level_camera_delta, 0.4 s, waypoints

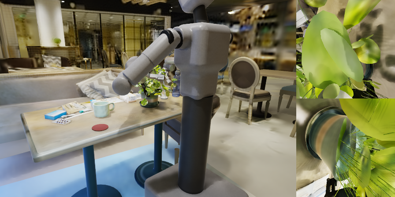R -7 319 1421, -69 66 -31, -44 -72 -53, 58. L 3 316 1306, 31 73 61, -9 66 -75, 57. Camera 433, 0 27 96, 100 0 0

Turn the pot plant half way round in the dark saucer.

R492498494499498501512 L510498502501500498513
